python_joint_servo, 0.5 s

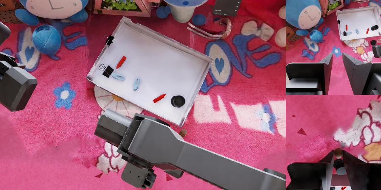R joints 3 116 82 -55 0 -89, 141 -36 30, 0 1 -100, 39 92 1, 15. L joints 34 80 84 -69 0 1, 270 221 243, 37 -22 -90, -53 -85 -1, 21. Camera 111 -28 698, 24 2 -97, 6 -100 0
right.servo_j([0.057, 2.019, 1.426, -0.966, -0.007, -1.552])
right.gripper.move(0.015)
left.servo_j([0.596, 1.394, 1.473, -1.207, -0.003, 0.021])
left.gripper.move(0.021)

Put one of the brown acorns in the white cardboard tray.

right.servo_j([-0.064, 1.985, 1.647, -1.222, -0.006, -1.383])
right.gripper.move(0.010)
left.gripper.move(0.022)
